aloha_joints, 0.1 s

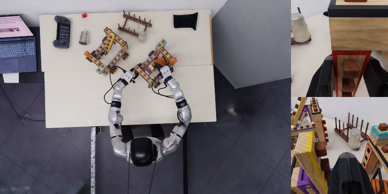R joints -78 -49 40 30 68 28 12, 486 -117 237, 83 48 -26, 50 -87 -1, 0. L joints -77 21 -44 67 -46 2 -36, 480 6 138, 63 -74 -24, -76 -65 1, 31. Camera 240 -24 1505, 5 -1 -100, -9 -100 0
[-1.338, 0.370, -0.761, 1.175, -0.809, 0.036, -0.629, 0.38, -1.363, -0.850, 0.706, 0.522, 1.191, 0.497, 0.208, 0.00]

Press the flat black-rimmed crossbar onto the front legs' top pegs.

[-1.338, 0.370, -0.761, 1.175, -0.809, 0.036, -0.629, 0.00, -1.361, -0.808, 0.716, 0.528, 1.183, 0.477, 0.178, 0.00]
